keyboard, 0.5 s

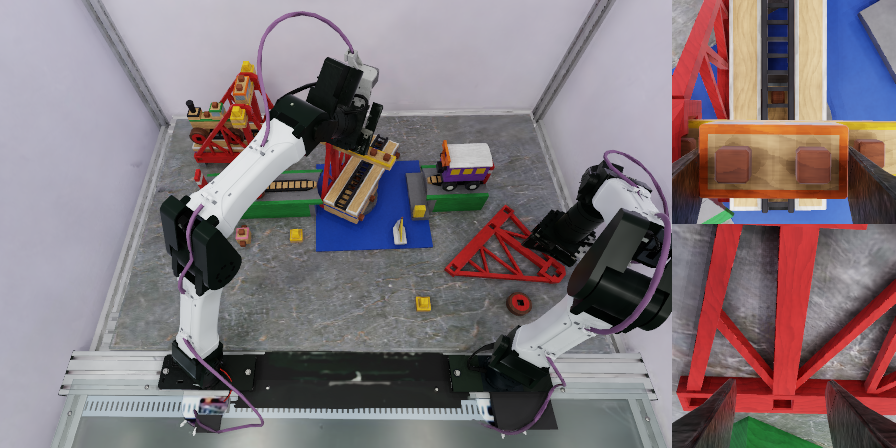R 437 789 393, 0 100 2, -71 1 -70, 43. L 18 609 557, 37 66 66, 88 -1 -48, 63. Camera 850, -3 87 49, 100 3 0

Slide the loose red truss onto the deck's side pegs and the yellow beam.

R> a1 f8 s2 x1 L> x13
